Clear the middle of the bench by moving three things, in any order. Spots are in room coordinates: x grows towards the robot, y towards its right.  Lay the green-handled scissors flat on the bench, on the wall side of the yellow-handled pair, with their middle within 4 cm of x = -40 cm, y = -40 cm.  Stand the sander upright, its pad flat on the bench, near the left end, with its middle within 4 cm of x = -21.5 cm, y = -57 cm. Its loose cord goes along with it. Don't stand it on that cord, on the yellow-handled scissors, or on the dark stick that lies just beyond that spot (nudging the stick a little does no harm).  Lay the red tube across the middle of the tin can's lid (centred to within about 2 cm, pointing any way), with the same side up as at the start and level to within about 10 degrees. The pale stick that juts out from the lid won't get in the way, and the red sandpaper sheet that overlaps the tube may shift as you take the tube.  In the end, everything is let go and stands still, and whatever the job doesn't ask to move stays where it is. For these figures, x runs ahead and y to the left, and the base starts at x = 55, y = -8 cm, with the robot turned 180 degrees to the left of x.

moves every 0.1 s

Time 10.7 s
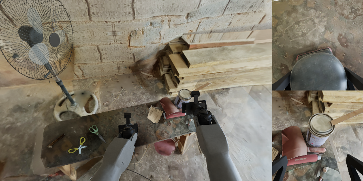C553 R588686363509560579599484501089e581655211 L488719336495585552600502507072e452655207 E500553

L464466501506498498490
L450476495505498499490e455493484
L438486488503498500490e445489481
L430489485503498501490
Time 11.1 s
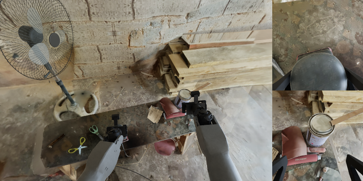C553 R588686363509560579599484501089e581655211 L468716330495585552600500510072e438652200 E500553

L429486487505498502490
L435483489505498501490
L443483489505499498490
L443484488505499498490e450475481
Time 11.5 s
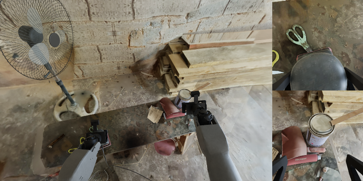C553 R588686363509560579599484501089e581655211 L441716322492585552599501513072e421645191 E500553

L441485487504499500490e449472482
L434485487504499501490e452470482
L429483489505498502490
L432484490505498502490
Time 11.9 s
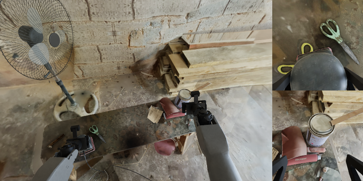C553 R588686363509560579599484501089e581655211 L414715314490584552599502517072e404635183 E500553

L439487488504500499490
L442489487503500499490
L438489486503499500490
L435487488504499502490
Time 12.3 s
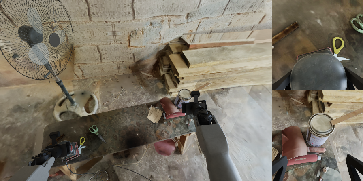C553 R588686363509560579599484501089e581655211 L390716305490585552598500518072e394625178 E500553

L439486491504499502490
L446487494504499501490
L465490500504500500490
L479493504504501500490
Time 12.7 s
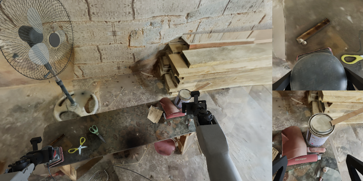C553 R588686363509560579599484501089e581655211 L370716298487585551598502521072e388618176 E500553

L492496510505501499490
L497497513505501499490
L499498515504501500490
L500497517505501500490
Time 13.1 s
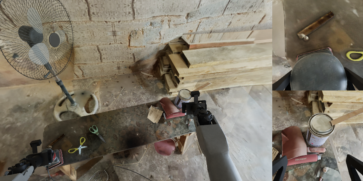C553 R588686363509560579599484501089e581655211 L369722296488586550598501521072e388618176 E500553

L501496519506501500490
L501496518506501500490
L501498514505501500490
L500500500500500500490 B500500500
